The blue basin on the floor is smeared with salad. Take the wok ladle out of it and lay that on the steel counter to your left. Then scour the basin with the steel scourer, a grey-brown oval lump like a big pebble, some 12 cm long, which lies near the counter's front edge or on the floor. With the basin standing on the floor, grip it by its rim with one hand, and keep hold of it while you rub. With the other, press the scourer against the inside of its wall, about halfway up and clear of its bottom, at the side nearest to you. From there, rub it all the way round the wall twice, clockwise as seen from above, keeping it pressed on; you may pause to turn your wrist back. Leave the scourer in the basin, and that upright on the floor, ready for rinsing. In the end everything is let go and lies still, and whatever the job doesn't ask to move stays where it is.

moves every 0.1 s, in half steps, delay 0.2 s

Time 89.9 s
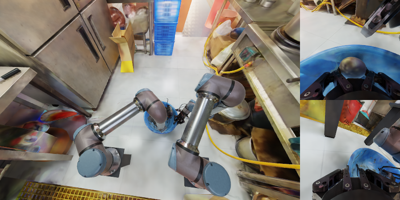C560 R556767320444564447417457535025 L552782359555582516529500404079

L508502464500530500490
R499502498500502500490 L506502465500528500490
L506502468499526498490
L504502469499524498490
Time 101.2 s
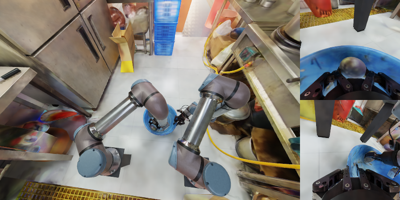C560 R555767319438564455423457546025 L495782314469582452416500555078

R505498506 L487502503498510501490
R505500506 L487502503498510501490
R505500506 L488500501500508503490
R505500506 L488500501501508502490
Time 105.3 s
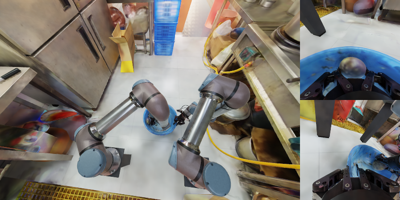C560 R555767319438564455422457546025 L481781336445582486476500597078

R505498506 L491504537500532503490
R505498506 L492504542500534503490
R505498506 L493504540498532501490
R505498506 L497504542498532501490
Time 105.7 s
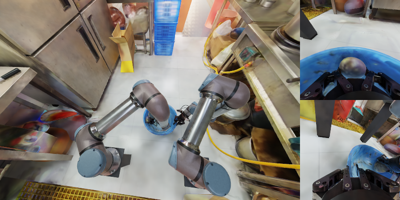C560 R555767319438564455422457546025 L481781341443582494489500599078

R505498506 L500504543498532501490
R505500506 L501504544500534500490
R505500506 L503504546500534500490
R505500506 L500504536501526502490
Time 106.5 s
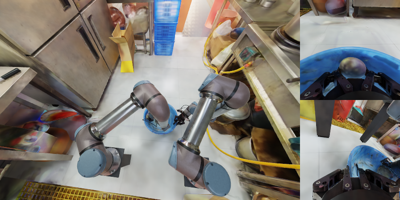C560 R555767320438564455423457546024 L482781351444582509514499599078

R505498504 L504504535498526501490
R505500504 L506504534498524501490
R505500504 L506504531498522501490
R505500504 L508504530500522503490
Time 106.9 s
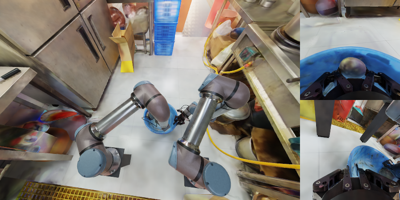C560 R555767320438564455423457546024 L483781356445582515526500597078

R505500504 L506504528501522502490
R505498504 L508502527501520502490
R505498504 L507502525500520500490
R505498504 L506502521500518500490
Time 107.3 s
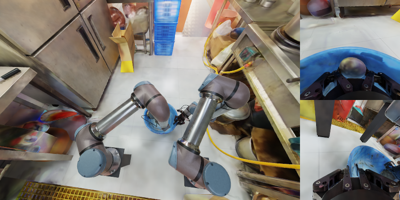C560 R555767320438564455423457546024 L484781360446582520534500594078

R505498504 L505504516498514501490
R505498504 L504504515498512501490
R505498504 L503504513500512503490
R505498504 L503504513500512503490
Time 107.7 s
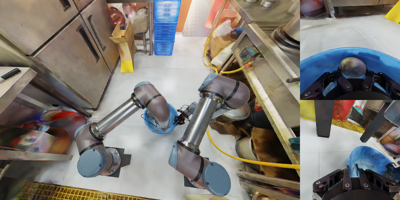C560 R555767320438564455423457546024 L485781363448582523541500591078

R505498504 L503504513501510502490
R505498504 L503504510500510500490
R505498504 L502504509500510500490
R505498504 L502504509498510501490
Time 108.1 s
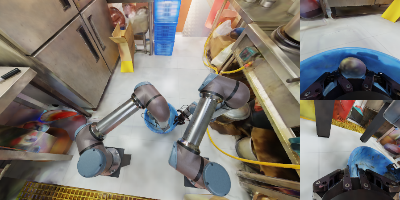C560 R555767320438564455423457546024 L486781364449582526545500589078

R505498504 L500504507498508501490
R505498504 L500504507500508503490
R505498504 L500504507500508503490
R505498504 L500504507501506502490
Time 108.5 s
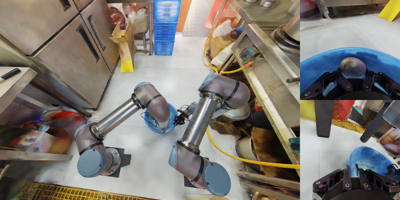C560 R555767320438564455423457546024 L487781365450582528548500588078

R505498504 L499504506500506500490
R505498504 L499504506500506500490
R505498504 L499502506500506500490
R505498504 L499502506498508501490
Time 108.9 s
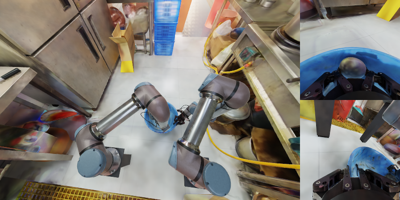C560 R555767320438564455423457546024 L488781366451582529550499586078

R505498504 L498502507500508503490
R505498504 L498504507500508503490
R505498504 L496504505
R505498504 L497504502
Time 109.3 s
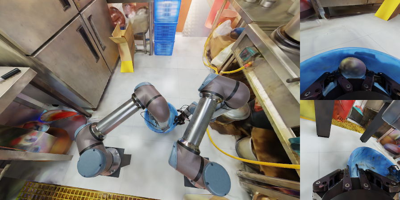C560 R555767320438564455423457546024 L488781367452582530553500585078

R505498504 L497504502
R505500504 L497504500
R505500504 L497502500
R504500502 L496502498
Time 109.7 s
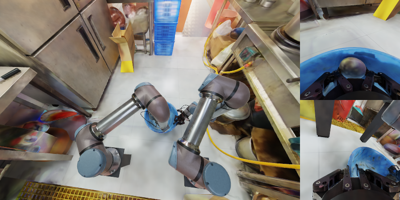C560 R555767320437564455423457546024 L488781368452582531554500584078

R504498502 L496502498
R504498502 L496502498
R504498502 L496502498
R504498502 L500500500
R504500502
R504500502 L502500499
R504498502 L503500498
R504498502 L505500496
R504498502 L505500496
R504498502 L503500498
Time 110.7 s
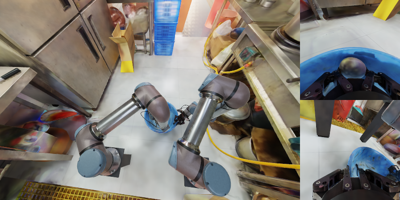C560 R555767320437564455423457546024 L488781368452582531554500584078

R504498502
R504498502
R504498502
R504498502
R504498502
R504498502
R504498502
R504498502 L507500510500510497490
R504498502500496500490 L514502522500520497490
R504498502 L520502530500528497490
R504498502 L518504529500530500490
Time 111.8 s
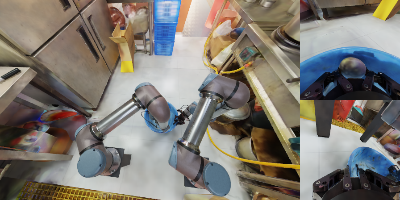C560 R555767320438564455423457546024 L490781368453582532556500583078

R504500502 L519506531500532500490
R502500503500496500490 L523506533501534502490
L527506535500536500490
L524506532500532500490
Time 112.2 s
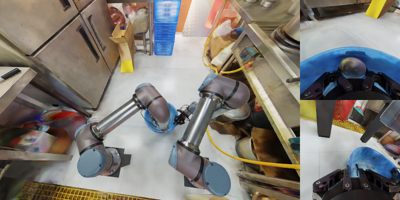C560 R555767320438564454422457545024 L493781372458582538566499575078

L528504529500534500490
R500500500500498500490 L529504528500534500490
L532504528501536502490
L531504527501534502490
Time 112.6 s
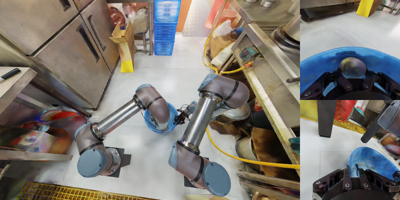C560 R555767321439564453421457544024 L496782376464582544576499565078

R499500498500498500490 L532506526501534502490
L534506524501536502490
L538506524500538500490
L534506522500534500490
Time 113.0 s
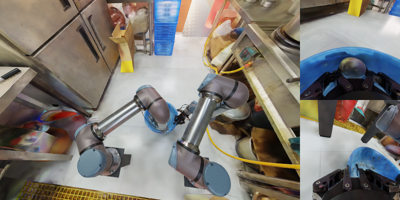C560 R555767321439564453421457543024 L501782379470582549585499553078

R500500497500498500490 L537504519500536500490
L539504518500536500490
L539504518500538500490
L535502516500534500490
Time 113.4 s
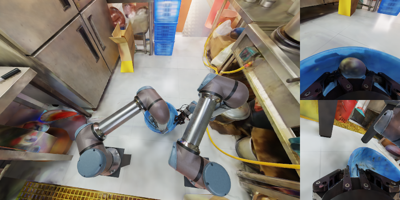C560 R555767320439564453421457543024 L506782382478582553592499539078

L537502515500534500490
L538502514500536500490
R500500500500498500490 L541502511500538500490
L537502509500532500490
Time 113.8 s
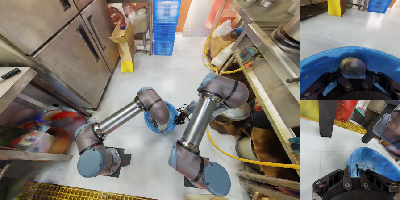C560 R555767320440564453421457543024 L511782384486582556597499525078

L539502508500534500490
L540502507501534502490
L544502504501538502490
L538502504501534502490
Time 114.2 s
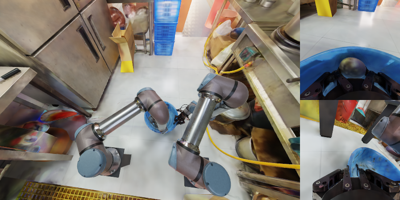C560 R555767320440564452420457542024 L516782385495582557599499511078

L540502502500534500490
L540502499500536500490
R499500498500498500490 L544502499500538500490
L536502498500532500490
